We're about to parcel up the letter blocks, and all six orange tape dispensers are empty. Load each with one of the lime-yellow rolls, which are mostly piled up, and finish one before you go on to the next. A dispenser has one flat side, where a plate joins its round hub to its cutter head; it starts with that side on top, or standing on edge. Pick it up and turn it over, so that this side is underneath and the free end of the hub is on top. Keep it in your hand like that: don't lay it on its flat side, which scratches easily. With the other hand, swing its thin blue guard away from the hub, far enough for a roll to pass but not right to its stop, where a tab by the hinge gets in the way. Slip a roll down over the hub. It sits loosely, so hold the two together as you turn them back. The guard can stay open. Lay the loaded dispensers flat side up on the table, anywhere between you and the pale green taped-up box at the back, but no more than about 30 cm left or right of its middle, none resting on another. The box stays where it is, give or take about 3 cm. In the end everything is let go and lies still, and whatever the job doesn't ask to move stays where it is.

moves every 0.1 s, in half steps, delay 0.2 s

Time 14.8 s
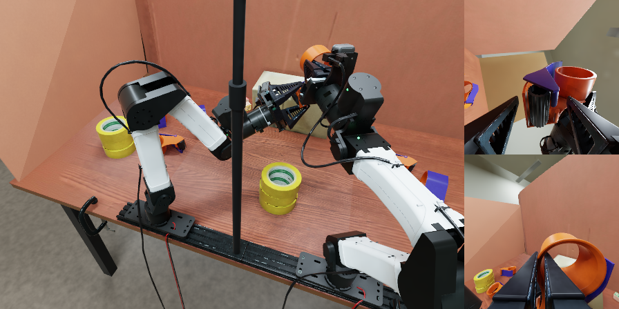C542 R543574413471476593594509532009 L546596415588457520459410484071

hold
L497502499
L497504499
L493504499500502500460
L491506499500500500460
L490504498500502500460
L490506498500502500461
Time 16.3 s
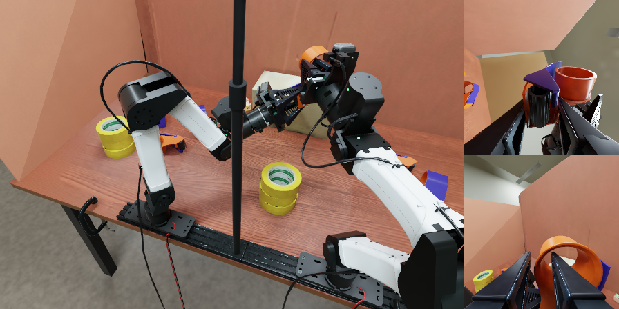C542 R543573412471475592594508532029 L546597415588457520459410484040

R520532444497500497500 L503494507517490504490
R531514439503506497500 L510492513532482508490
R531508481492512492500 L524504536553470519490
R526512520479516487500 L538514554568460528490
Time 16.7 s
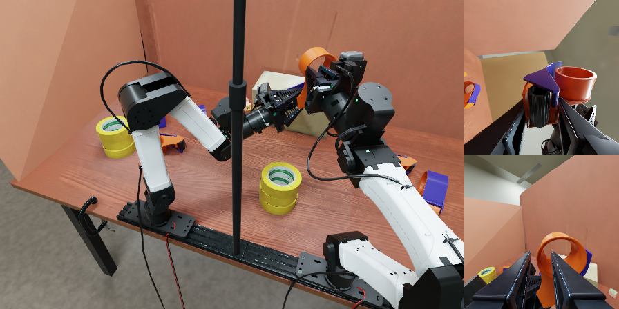C542 R547573401473472592595507530029 L546598416588458520463410476040

R524522557459518485500 L544538568575460540490
R528522571449518482500 L543556571578462547490
R542546580437522483500 L534576566578470552490
R553572584428526483500 L529588559579478554490
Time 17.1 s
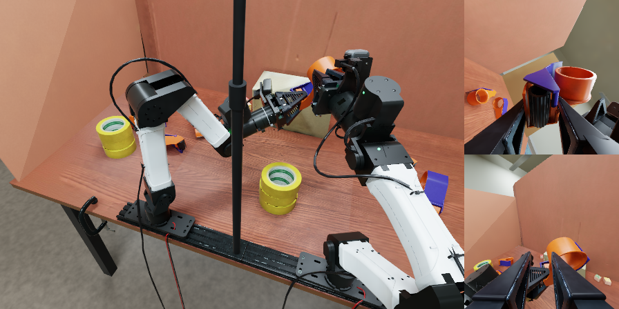C542 R550577407477495597597507524029 L551607426592471526488415448040

R560592577422526485500 L521596550582488555490
R565598568423526487500 L518598542583496554490
R571600555423526487500 L517582534593506550490
R572590543425524486500 L519568529599514545490
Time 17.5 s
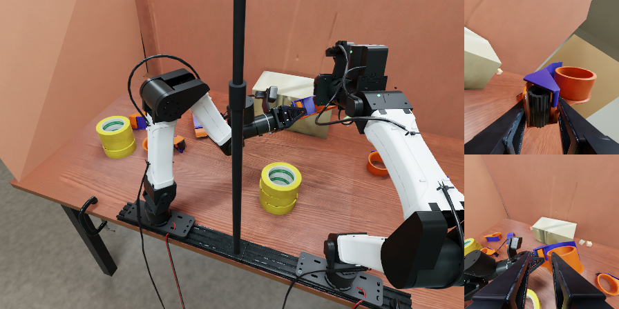C542 R559598420491551585600507506029 L552630436596495528520442421040

R569588536425520486500 L522532527599516530490
R567592530426516488500 L527506528595516519490
R552582521440510491500 L525488522572512511490
R538570514454506493500 L520480517552508504490
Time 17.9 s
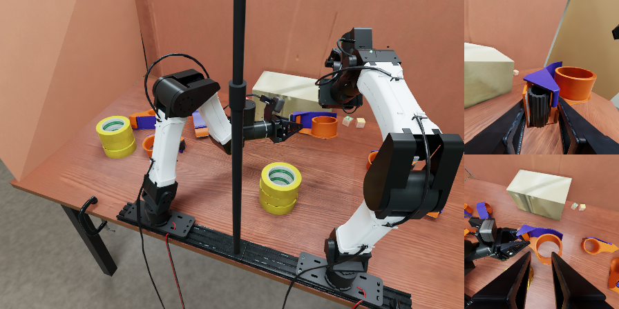C542 R567612424501583556600502495029 L553639440598503522522480405040

R525538507474504496500 L516480513530506500490
R516516506490502496500 L515486509517504499490
R512504504 L512488508511502500490
R512504502 L512488508508500499490
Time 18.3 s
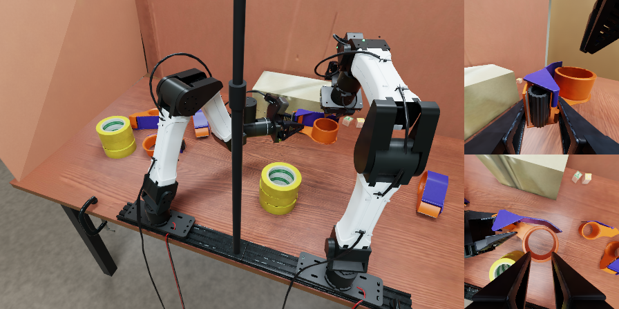C542 R571620425503592540600500492029 L555638442598501519519499402040

R512504502 L513488510506500498490
R510504502 L513488510
R507506501 L509490507
R504508500 L505496502
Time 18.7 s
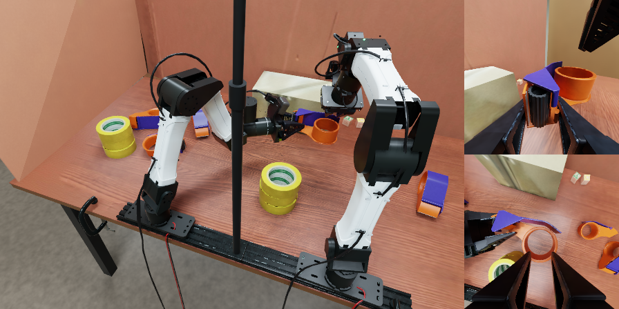C542 R571620425504592540600499492029 L555636442598500518518501402040

R504506500
hold
hold
hold
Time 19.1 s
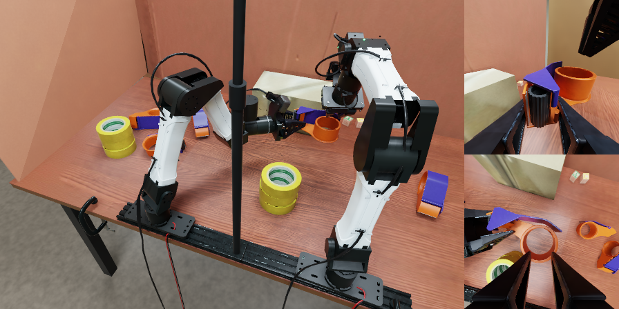C542 R572621426505592539600498492029 L556636443598500518518502402041

hold
R492496512501500502480
R486494523501500502480
R486512538496500502490
R488532544490500502500
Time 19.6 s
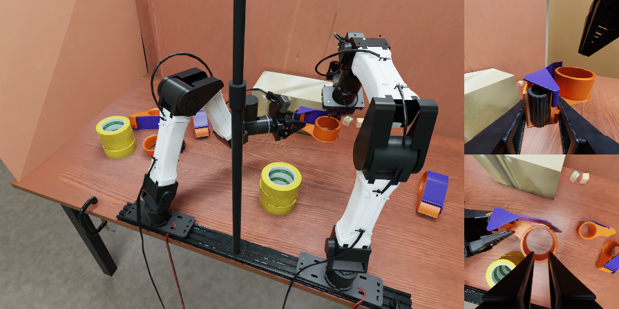C542 R572620428505592539600498492010 L556636443598500518518502402041

R489544537488500503500
R494544526491500504500
R496518521500498504500
R500500526506498504500
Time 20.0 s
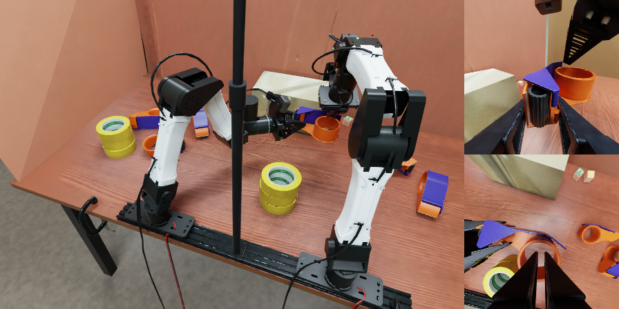C542 R573627433504595532600498492009 L556636443598500518518502402041

R506492534505498502500
R513494542
R514500544
R511506543501500502500
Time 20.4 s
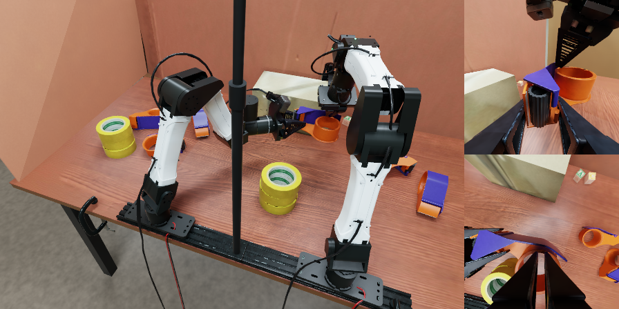C542 R574626438505594534600497492009 L556636443598500518518501402041

R507506543
R508506540500500500500
R500508530
R490510524
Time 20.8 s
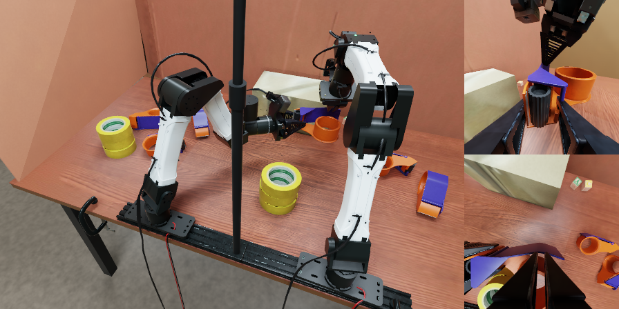C542 R577628446506594534600497492009 L556636443598500518518501402041

R481482512504498505500
R474452506509496505500
R473454481500498506500
R470474459492500506500
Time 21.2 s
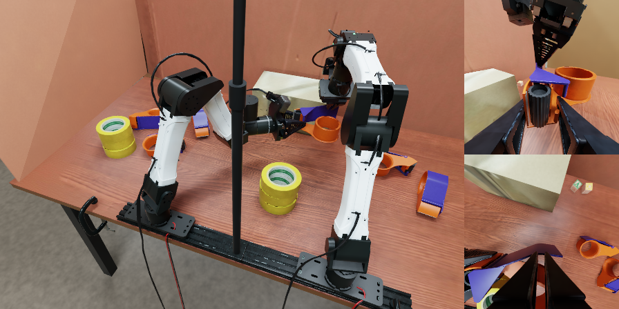C542 R577625447506594535600497492009 L556636443598500518518501402041

R451504419483500505500
R434512389483500505500
R419516354491496504540
R417512344502494499540
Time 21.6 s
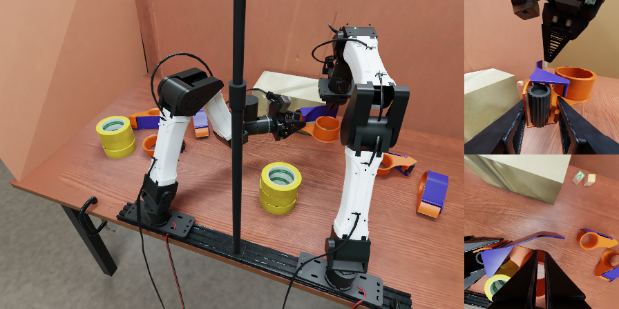C542 R572627437504597524600498494009 L556636443598500518518501402041

R424530345507490497521
R434556352509486496500
R445580369511484500500
R449590378512480504500
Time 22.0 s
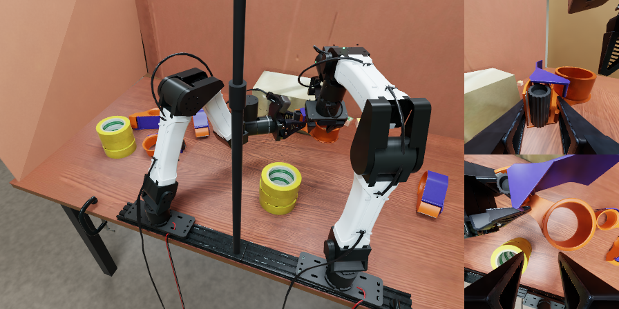C542 R557633410502596528600497504050 L556636443598500518518501402041

R461576417515484505500
R470562450515488505500
R481542480510494504500
R488530486
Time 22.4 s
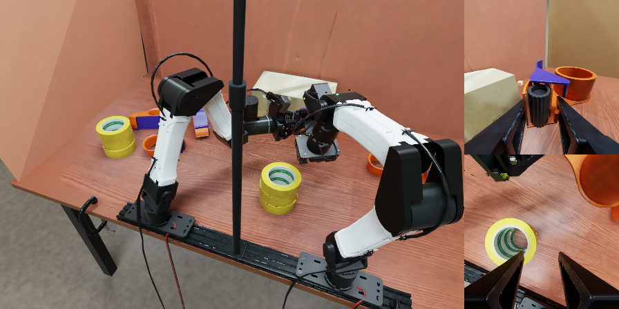C542 R552643399498593537599497513050 L556636443598500518518501402041

R492516490
R494512490
R495512487
R495512487
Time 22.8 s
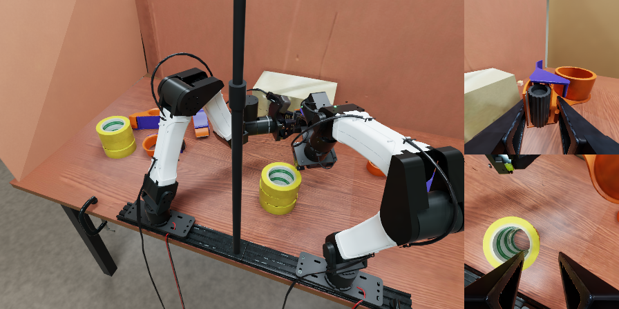C542 R551645399497592538599497514050 L556636443598500518518501402041

R493512488
R493512488
R496508491
R498502494
hold
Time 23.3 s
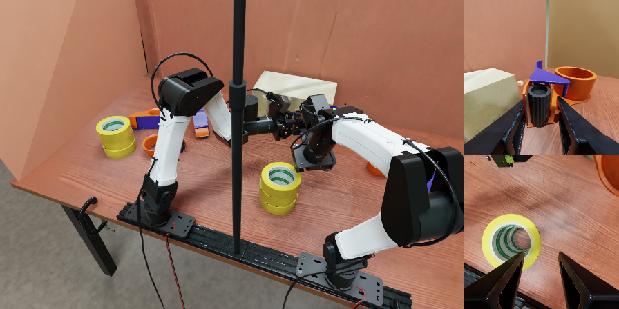C542 R551647397497593538599498514050 L556636443598500518518501402041

hold
hold
hold
R498514501497502499500
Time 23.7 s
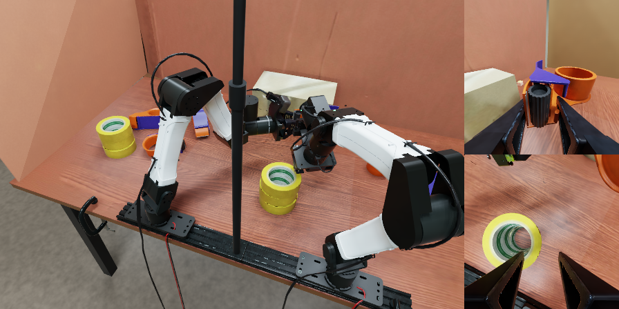C542 R550647397497592538599498513050 L556636443598500518518501402041

R499526503495504498500
R495540504492502497500
R490550508492502497500
R488558514492500497500
R490560517495500498500
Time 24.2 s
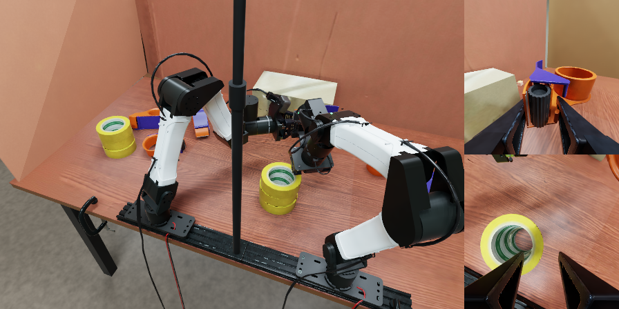C542 R549651398496592538599499513050 L556636443598500518518501402041

R495552515495500498500
R499540507495500498500
R502526504495500498460
R505518502495502498460
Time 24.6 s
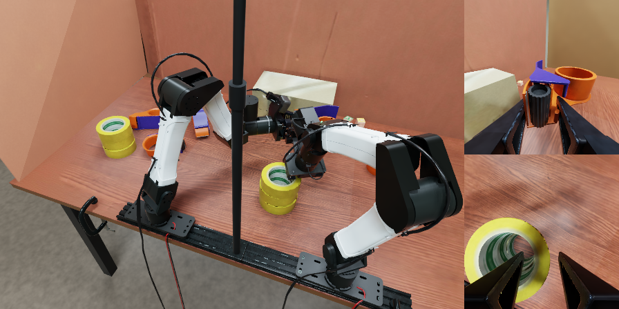C542 R547658402496592538599499514040 L556636443598500518518501402041

R503506501497500499471
R504500498499500498479
R504502498499500498479
R504502498499500498479
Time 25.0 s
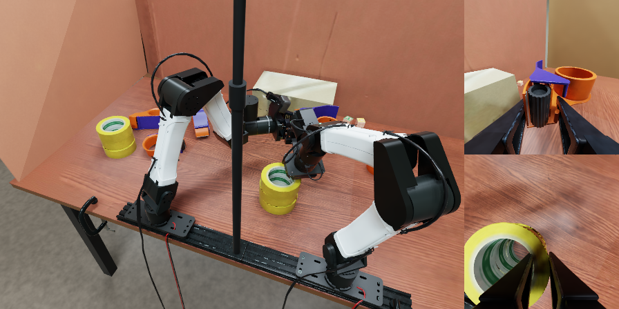C542 R547658402495592539599499513022 L556636443598500518518501402041

R504490505
R503478512503500501490
R493446514505492507490
R482416519505486511490
R473362522512476523490
R468322522517470534490
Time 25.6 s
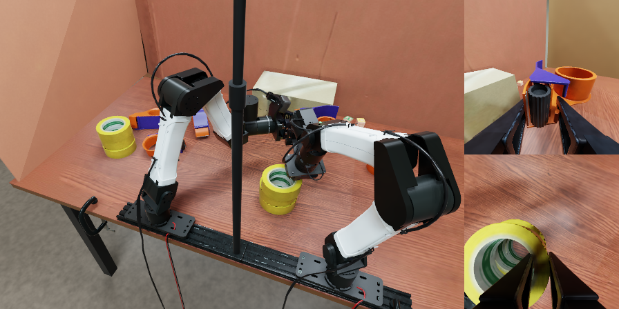C542 R546654400494594534599500516022 L556636443598500518518501402041

R493312518517476541490
R513318521515484541490
R549342534517500536490
R572362548522510532490
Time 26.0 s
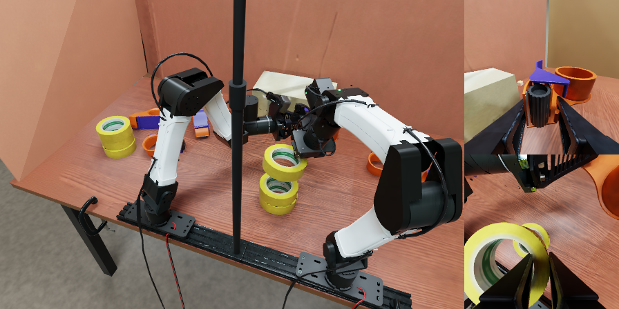C542 R550628401479591536597515518022 L556636443598500518518501402041

R598400574519516525490
R612426592517516521490
R620460606513510516490
R622484605511504515490
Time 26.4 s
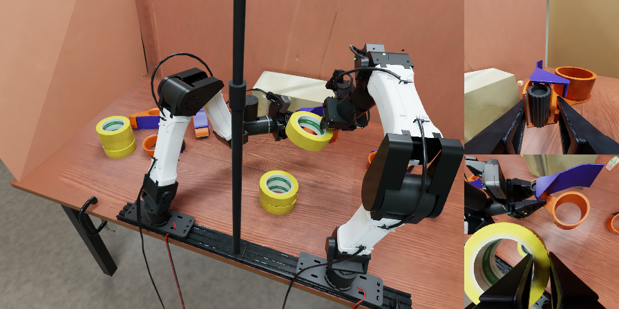C542 R570615412477586545597524504022 L556636443598500518518501402041

R598512589508498514490
R574532573507498512490
R536520550510494509490
R514502538514492507490
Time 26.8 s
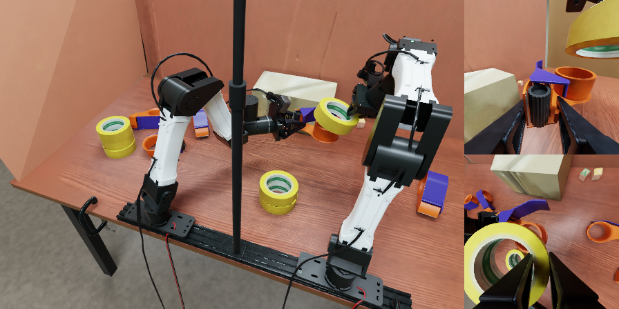C542 R586621424476586544596528497022 L556636443598500518518501402041

R499484524513492505490
R496484517511494506490
R496486512509494507490
R496486512509494507490
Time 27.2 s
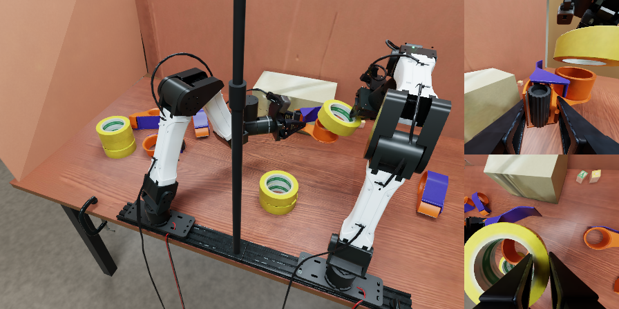C542 R588623427476586546596528498022 L556636443598500518518501402041

R496486512508494508490
R496486510508494508490
R498488512507496506490
R501488508506498504490
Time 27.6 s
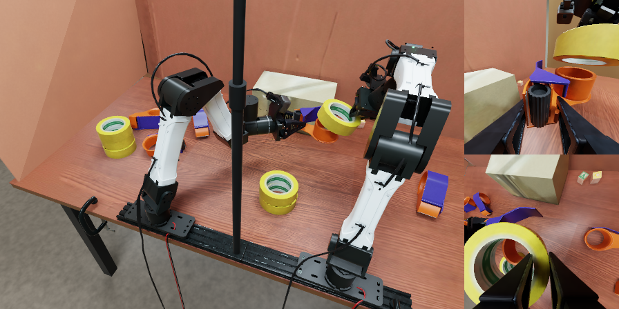C542 R588622428474584547595530500022 L556636443598500518518501402041

R502488506
R502492504
R501496502
hold
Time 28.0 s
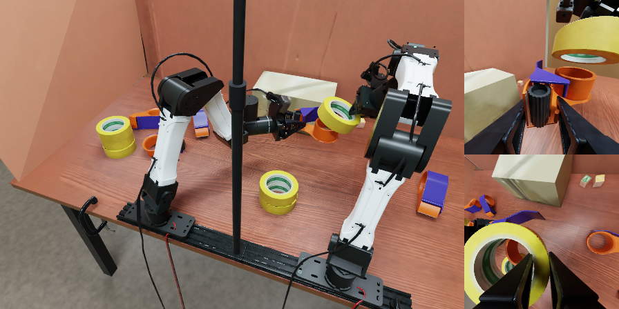C542 R588621429472583549595531502022 L556636443598500518518501402041

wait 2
R493504499
R485508495497500499490
R483520496
R486534497
R482542494494502500490
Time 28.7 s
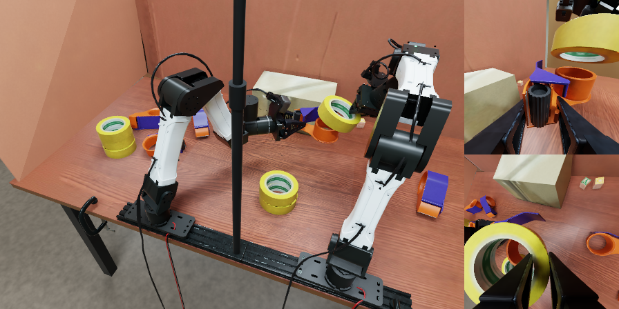C542 R588621429472582550595530503022 L556636443598500518518501402041

R482540494494502500490
R484528494495502498490
R485520491495504498490
R483516490495504498490
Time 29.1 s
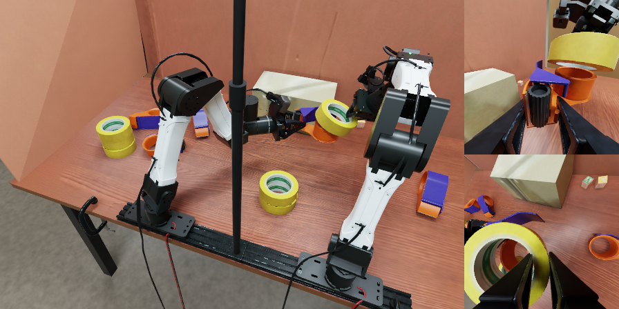C542 R587626431472582550595531503022 L556636443598500518518501402041

R481516491495506498490
R484508494496506491490
R490500498496508484490
R498508496489508474490
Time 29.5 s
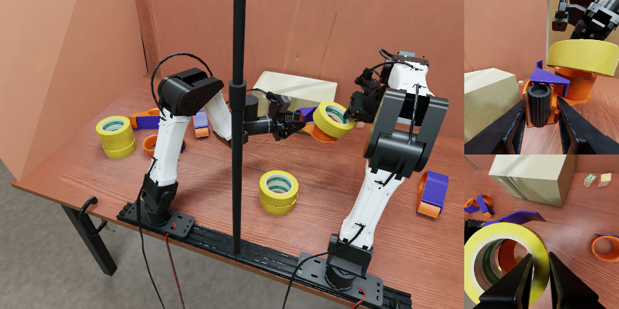C542 R585628432472583549595530503022 L556636443598500520520501402041

R508516492484510468490
R502508495486508467490
R498500496489506468490
R497502497490504476490
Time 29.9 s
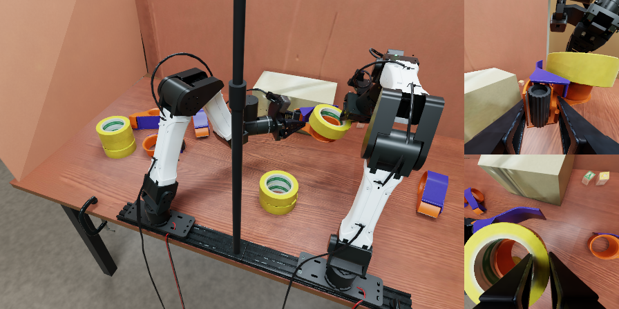C542 R584629432481587545598520501022 L556636443598501520520501402041

R496504495494502485490
R496504495494502492490
R498504494496502495490
R498504496496502495490
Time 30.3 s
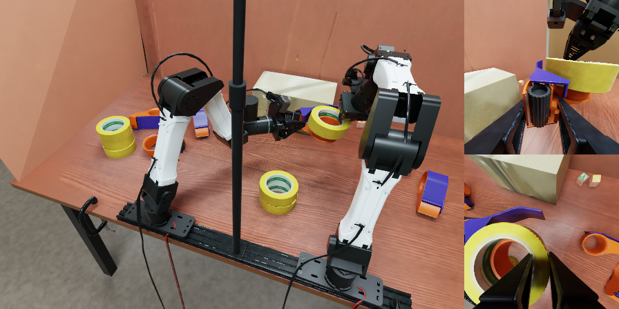C542 R584629432488590543599513501022 L556636443598500519519501402041

R497504497498502494490
R497504497498502494490
R498504496
R498504496
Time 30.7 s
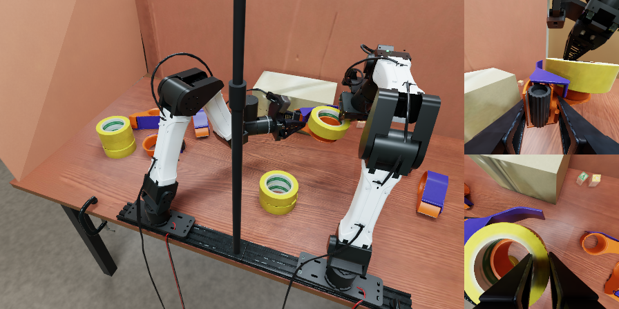C542 R584629432489590542599511501022 L556636443598501519519501402041

R498504496
R498504496
R498504496
R498504496
